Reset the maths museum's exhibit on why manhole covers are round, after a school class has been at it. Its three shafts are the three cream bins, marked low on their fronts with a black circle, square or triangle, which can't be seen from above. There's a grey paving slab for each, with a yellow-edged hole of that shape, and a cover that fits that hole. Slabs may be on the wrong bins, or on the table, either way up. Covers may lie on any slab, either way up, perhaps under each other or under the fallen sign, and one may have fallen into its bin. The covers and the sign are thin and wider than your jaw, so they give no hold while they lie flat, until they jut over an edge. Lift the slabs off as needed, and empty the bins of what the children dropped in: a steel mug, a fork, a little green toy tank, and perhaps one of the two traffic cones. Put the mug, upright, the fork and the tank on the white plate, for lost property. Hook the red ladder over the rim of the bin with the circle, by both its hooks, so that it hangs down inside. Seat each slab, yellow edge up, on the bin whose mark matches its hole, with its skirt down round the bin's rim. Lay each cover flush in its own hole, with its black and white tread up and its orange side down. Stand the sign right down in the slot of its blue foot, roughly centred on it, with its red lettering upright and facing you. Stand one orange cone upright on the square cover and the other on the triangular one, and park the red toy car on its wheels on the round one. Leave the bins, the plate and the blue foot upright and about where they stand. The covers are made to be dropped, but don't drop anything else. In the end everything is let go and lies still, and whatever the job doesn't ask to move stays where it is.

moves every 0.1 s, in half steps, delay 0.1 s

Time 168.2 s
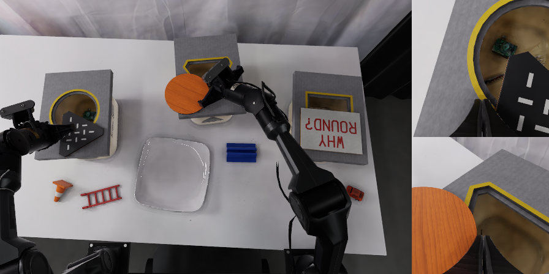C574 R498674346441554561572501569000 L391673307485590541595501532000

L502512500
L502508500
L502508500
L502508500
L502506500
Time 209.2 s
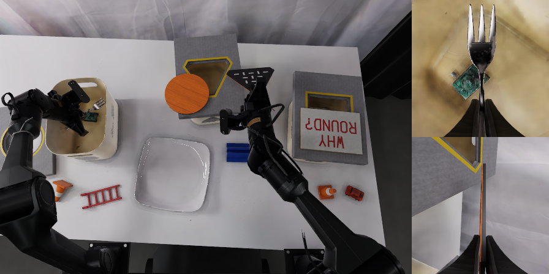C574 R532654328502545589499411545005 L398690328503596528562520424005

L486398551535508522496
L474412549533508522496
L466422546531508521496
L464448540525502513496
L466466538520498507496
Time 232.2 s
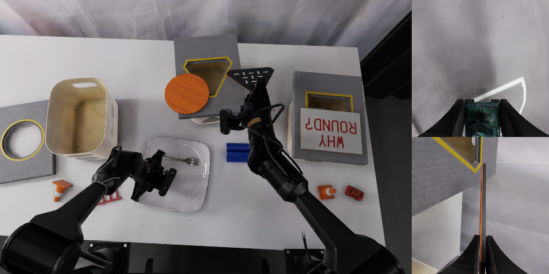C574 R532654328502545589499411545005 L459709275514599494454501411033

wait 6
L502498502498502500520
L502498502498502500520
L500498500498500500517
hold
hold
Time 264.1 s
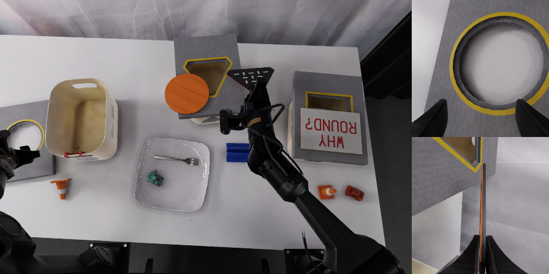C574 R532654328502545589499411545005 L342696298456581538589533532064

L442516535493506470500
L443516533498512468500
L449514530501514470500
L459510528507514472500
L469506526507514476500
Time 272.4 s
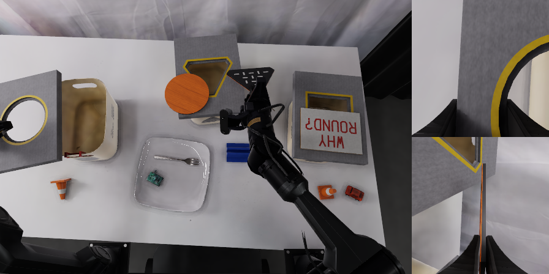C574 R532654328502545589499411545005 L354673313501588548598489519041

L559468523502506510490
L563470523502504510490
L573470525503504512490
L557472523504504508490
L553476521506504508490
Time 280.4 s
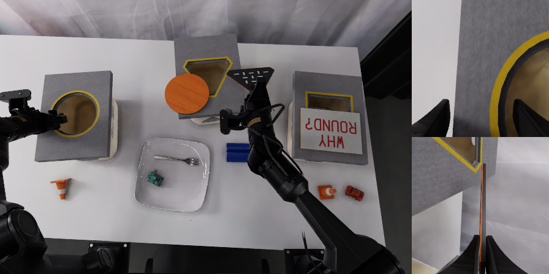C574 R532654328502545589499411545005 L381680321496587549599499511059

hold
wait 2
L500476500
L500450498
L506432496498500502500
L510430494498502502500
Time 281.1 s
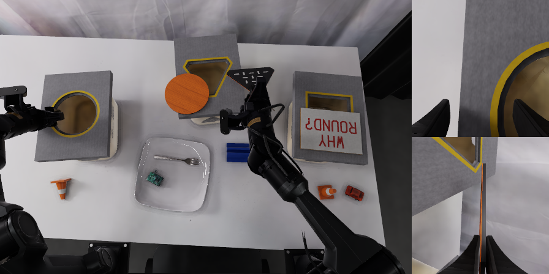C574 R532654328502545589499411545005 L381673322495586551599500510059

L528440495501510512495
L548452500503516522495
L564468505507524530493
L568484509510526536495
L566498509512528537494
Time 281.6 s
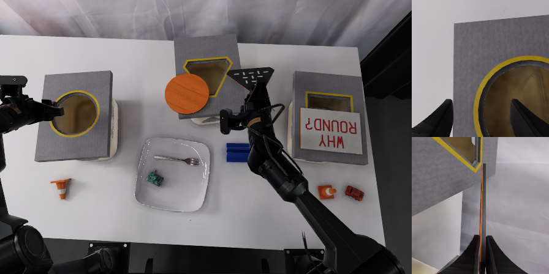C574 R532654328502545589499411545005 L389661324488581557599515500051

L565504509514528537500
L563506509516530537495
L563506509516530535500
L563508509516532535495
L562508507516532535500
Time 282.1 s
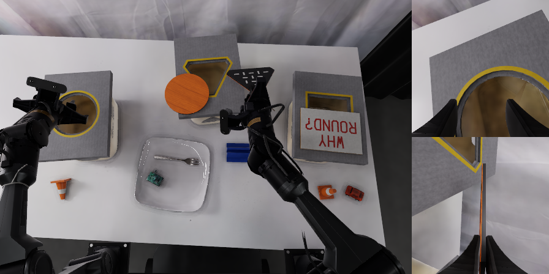C574 R532654328502545589499411545005 L402661326482570569589541482044

L560510507516534533495
L560508507518536531500
L560508505518536531495
L562510505518538531500
L562510503517540529500
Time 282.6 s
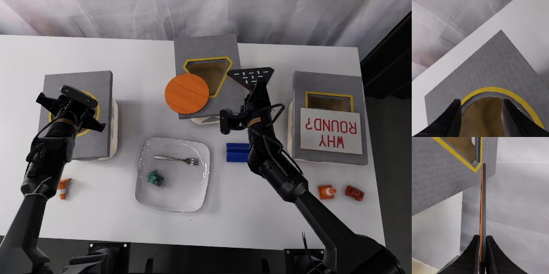C574 R532654328502545589499411545005 L414661328486556581571563469037

L562510501515540527500
L562510501515542525495
L564510499515542527495
L564512497515544525500
L566514497515544523500
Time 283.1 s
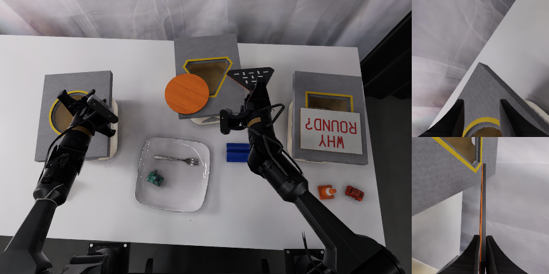C574 R532654328502545589499411545005 L426661329501544590548579461032

L564516495515546523500
L562520495513546523500
L558528493511546523500
L554532493509546522500
L550536492509544522500
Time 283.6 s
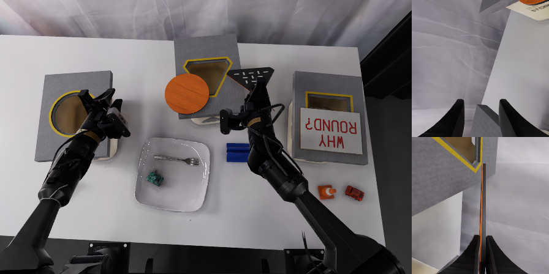C574 R532654328502545589499411545005 L438660329525534591521590461032

L550538490509544522500
L549540488509546520500
L549540488509546518500
L553542487509548516500
L557538487511548514500
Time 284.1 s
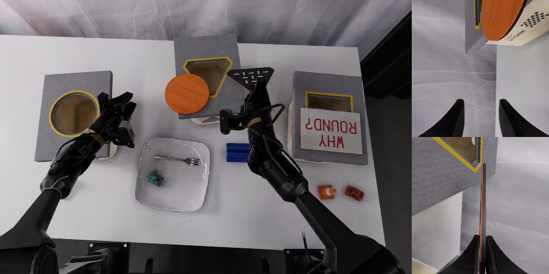C574 R532654328502545589499411545005 L449665327548530582497594467032

L560534489511548512500
L556532489510544508500
L544528490506534506500
L536528490504528504500
L532526492504522502500
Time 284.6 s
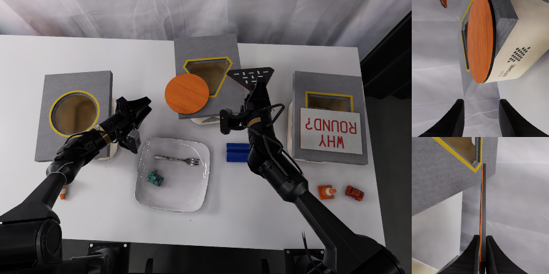C574 R532654328502545589499411545005 L459669326568527568484596478032

L528526493502520502500
L524524495502516502500
L522522495500514502500
L522520493500514500500
L522522493500514500500
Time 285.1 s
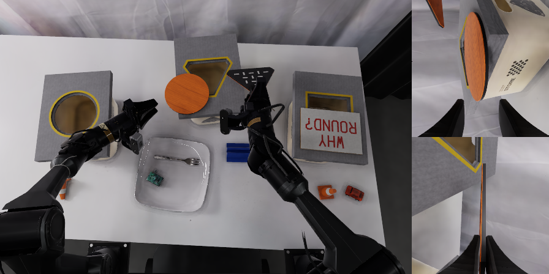C574 R532654328502545589499411545005 L463671325574526562480597484032

L522522493500514500500
L518520493498512500500
L512518495498508500500
L508516496
L506514496
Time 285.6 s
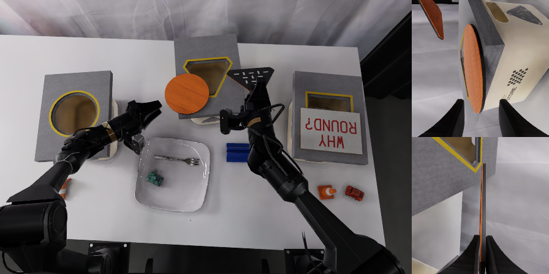C574 R532654328502545589499411545005 L465672325578524558479597487032

L506514498
L506514498
L504512498
L502508498
L500504498
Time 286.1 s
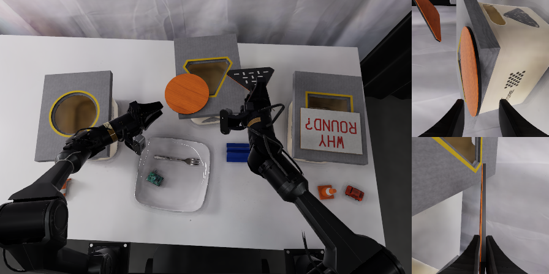C574 R532654328502545589499411545005 L466673324579525557479597486032

hold
hold
L514502509
L527504517
L533504522
L519502523
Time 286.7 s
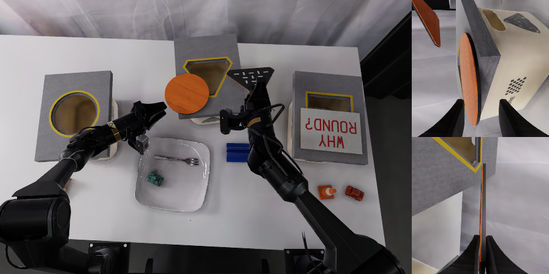C574 R532654328502545589499411545005 L470674325580525554479597486032

L513502523498494500500
L509502522498494500500
L509502522498494500500
L509502520
L509500520498494500500
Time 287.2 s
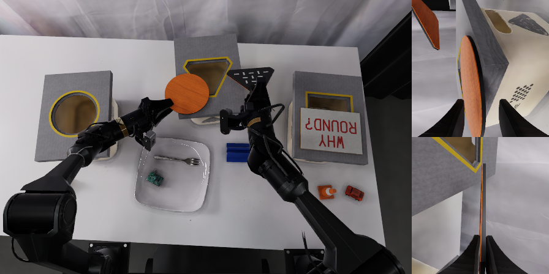C574 R532654328502545589499411545005 L473674328580525554479597486032

L509500520
L507500520
L501502516
L497502512
L494500510
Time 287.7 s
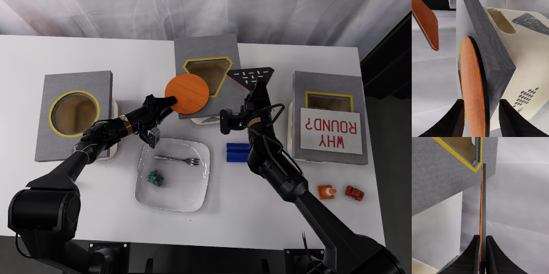C574 R532654328502545589499411545005 L476674329580525554479597486032

L494500508
L494500508
L496498508
L498498504
hold
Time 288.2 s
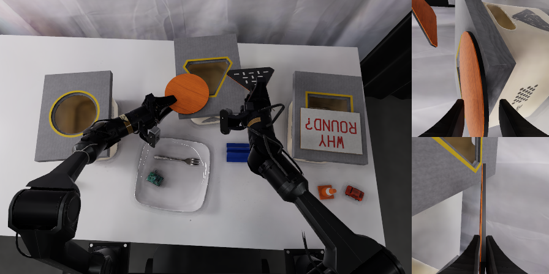C574 R532654328502545589499411545005 L475675330579526556479597485032

hold
L500486500502500500494
L502472500500500500494
L502460502500500500493
L504452500
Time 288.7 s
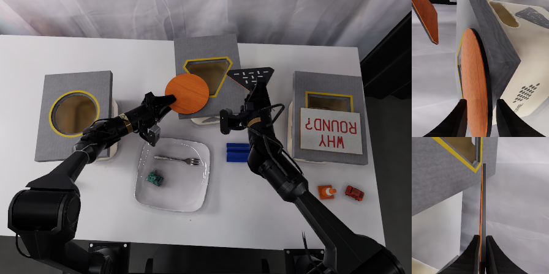C574 R532654328502545589499411545005 L475672331578526557480597483025

L504466498502502502492
L504480496504502502493
L502488496
L502492494
L502492496
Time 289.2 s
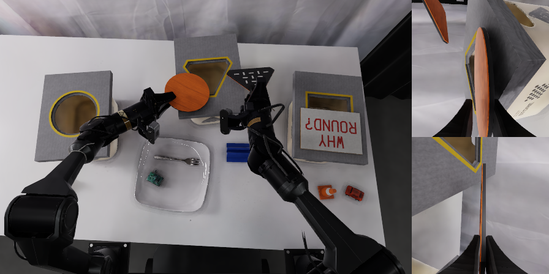C574 R532654328502545589499411545005 L475669331578526557480597483017

L502492496
L502494496502502502484
L502496496502502502484
hold
hold
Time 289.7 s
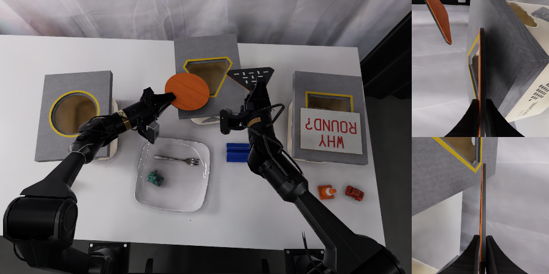C574 R532654328502545589499411545005 L475668331578525557480597485005

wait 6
L500478498
L500456498
L492436500492492492497
L484422505487484485497
L474432507479474477497
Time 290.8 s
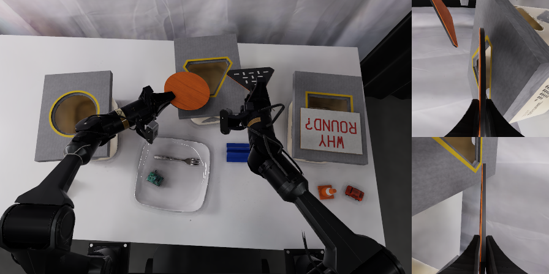C574 R532654328502545589499411545005 L475661330578526557480596482005

L466446508475468471497
L460460508473464469497
L458472506470462465497
L456478506470460465497
L454480506470460463497
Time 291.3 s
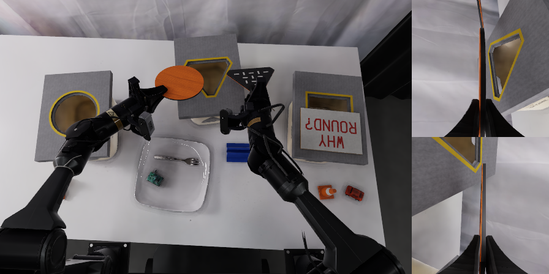C574 R532654328502545589499411545005 L470653330569524568502594465005

L454480506472462463497
L454482504472462461497
R479500511 L454484504474462461497
R459500520 L454486502474462459497
R435502529 L456488502476464461497
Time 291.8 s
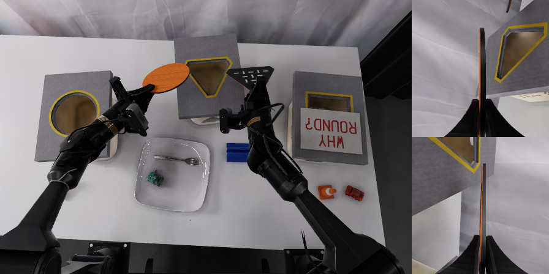C574 R530652330502544590499410544005 L463650330556523580531583454005

R419510532 L458488502478468463497
R425512530496500498496 L466490502482474469497
R427512530 L470492499485476471497
R423512530 L468492500485476471497
R425512530 L470494499485476471497
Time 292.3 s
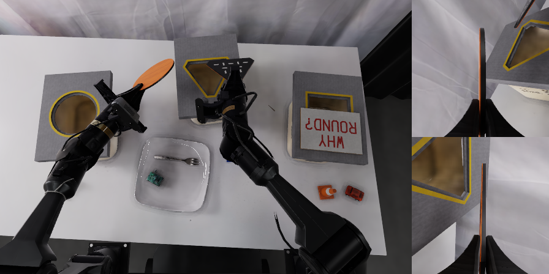C574 R515653337502544590499410544005 L456648329545524586553570453005

R423522528 L468494498482474467497
R419530528498498500496 L464492496480470461497
R443526517 L472494497484478469497
R464536508 L472494497486476467497
R482544501 L470494495484474465497
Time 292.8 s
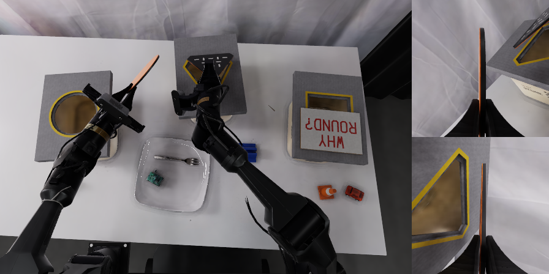C574 R502657342502545589499411545005 L451647329536525590572554456005

R492534502 L462494494482470459497
R494524500 L460494492482468455497
R492516500 L460496492484468455497
R490510498 L458496492484468455497
R490510498 L460496492484468453497
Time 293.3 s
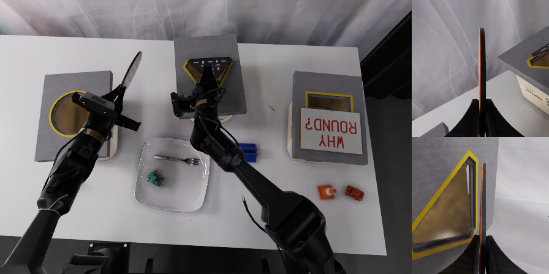C574 R502660342503546589500411546005 L444646327524527593590529468005

R490510498 L460496492484468453497
R492508498 L460496492486468453497
R494506500 L460496492486468453497
R496504500 L457496490488468453497
L457496490488468453497
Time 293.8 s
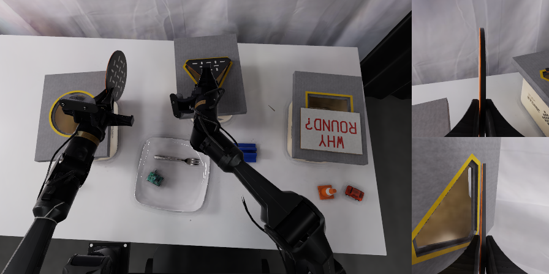C574 R501662342502546589499411546005 L437646325513532594599500486005

L457494490490468452497
L457494490490468452497
L457492490492468452497
L458490492494468452497
L458486492496466454497
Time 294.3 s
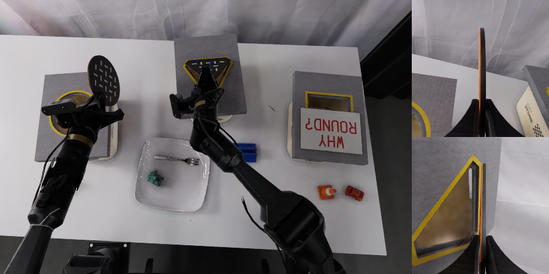C574 R501662342502546589499411546005 L430647323503537593595471508005

L458484492496468454497
L458482492496466454497
L460482492498468452497
L460484492498468452497
L460486492500468454497
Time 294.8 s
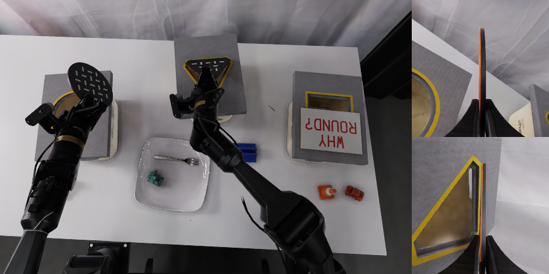C574 R501662342502546589499411546005 L423646321495543590579446530005

L460486492500468454497
L462486492500468454497
L462486492500468454497
L462488492500468454497
L462488492500468454497
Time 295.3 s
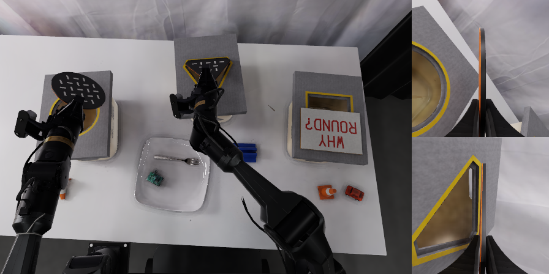C574 R501662342502546589499411546005 L416646318489548587552428546005

L462490492502468454497
L463492490502466456497
L463494490502466456497
L462496492502466456497
L462498492504468458497
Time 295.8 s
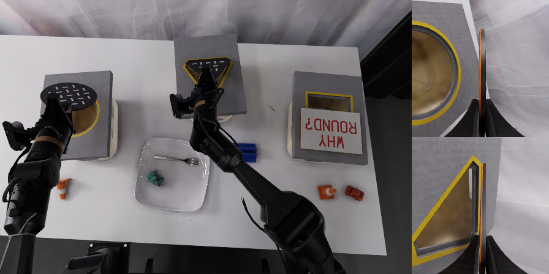C574 R501662342502546589499411546005 L409648316485554583517419556005

L466510494504470460497
L472518497504474464497
L478520499503480472497
L484528501501488482497
L488530503499492488497
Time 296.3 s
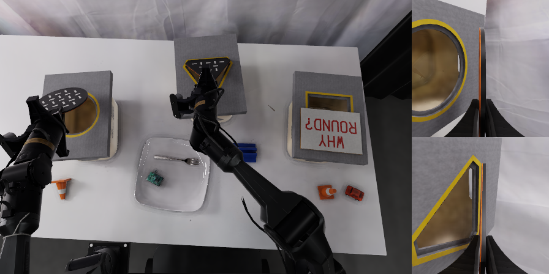C574 R501662342502546589499411546005 L405650314484556581491417555005

L490526504500494494497
L490522506
L490520506
L488522507
L488518505
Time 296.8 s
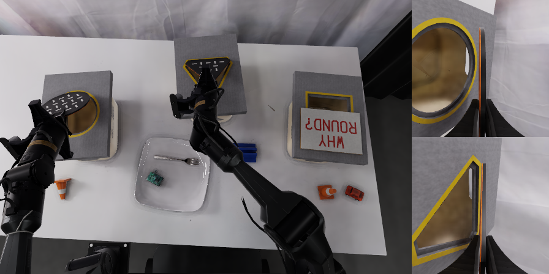C574 R501662342502546589499411546005 L404654314484557580488418556005

L490512506
L492508506
L492504506
L490504504
L490506504
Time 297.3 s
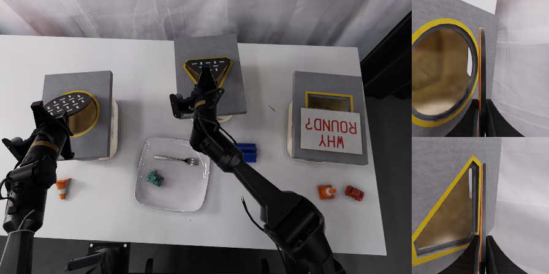C574 R501662342502546589499411546005 L404655314484557581489418556005

L492504504
L496502502
hold
hold
hold
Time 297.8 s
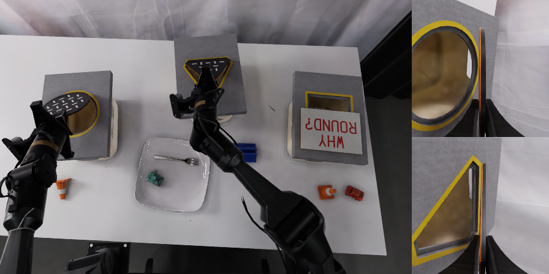C574 R501662342502546589499411546005 L403656314483556581488417555005

L500504500502498498497
L500506500504498498497
L500510500
L502510500504498498497
L502514500
L502516500
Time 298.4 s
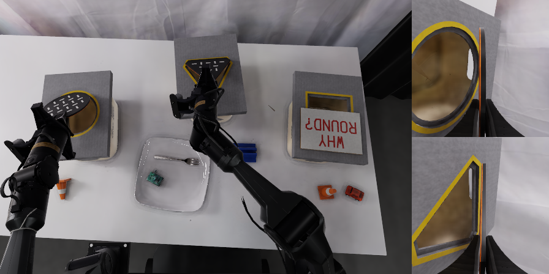C574 R501662342502546589499411546005 L403658314482555582486416553005

L502512500
L500508504
L500504508
L500502508
L502500506
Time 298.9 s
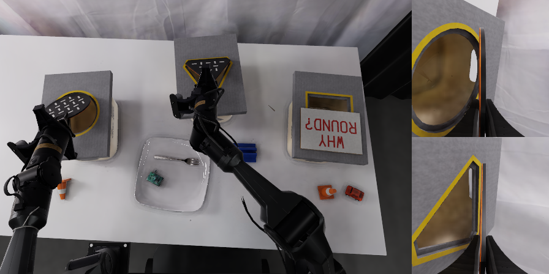C574 R501662342502546589499411546005 L402659315482555582486416553005

L502500504
hold
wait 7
L502500500492500498514
L502500500486500497511
L502502498482500495522
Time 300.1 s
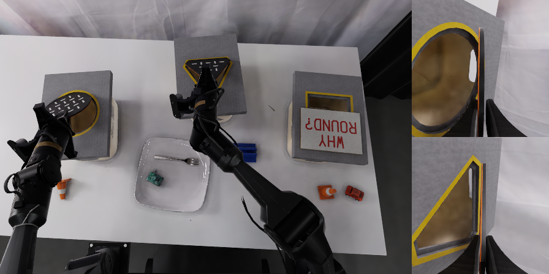C574 R501662342502546589499411546005 L403659315483557580484418555015

L500506496480500497514
L500508498480500497520
L498508498478500497514
L498510500478500497519
L498512500478500497513
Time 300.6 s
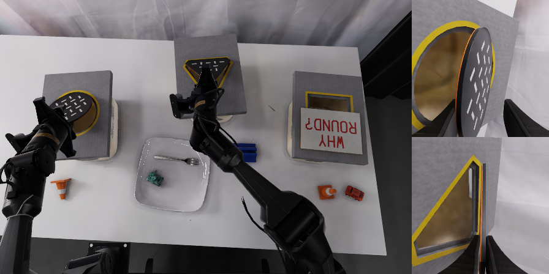C574 R501662342502546589499411546005 L403661316485568572482427566048

L498512500480500495519
L498512500480500495514
L498508500480500495519
L496508500478500497513
L496508500478500497525
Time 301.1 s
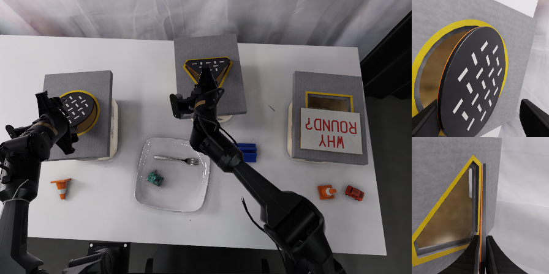C574 R501662342502546589499411546005 L403663317488578561480438575078

L496508500478500497520
L497506488484500497512
L501502476490500498500
L501500476
L501480478
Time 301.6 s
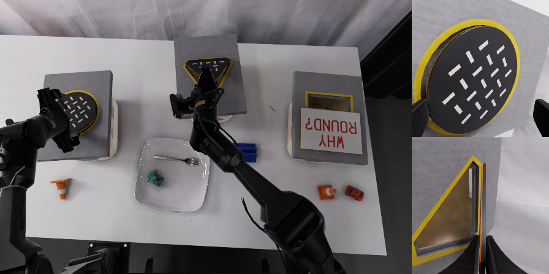C574 R501662342502546589499411546005 L403664317490584553479446581099

L501462476
L499468478
L497474486
L496484490
L496488492
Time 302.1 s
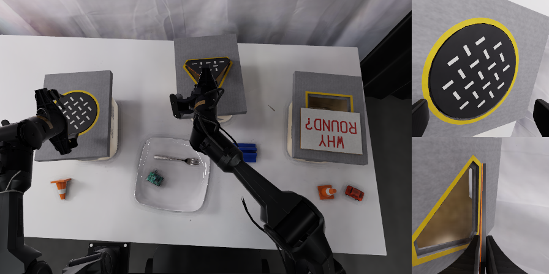C574 R501662342502546589499411546005 L404661314490585552479447582099

L496490492
L496490492
L498492494
L498494496
L498498496
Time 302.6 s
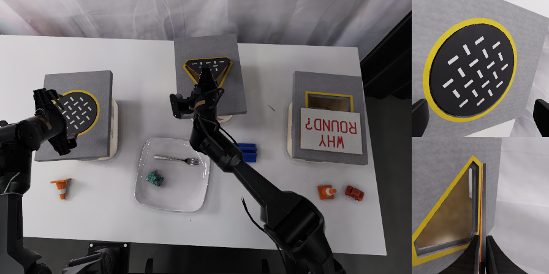C574 R501662342502546589499411546005 L404659314490584553479446582099

hold
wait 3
R498504502
R498510504504500498496
R498514504
R496518502
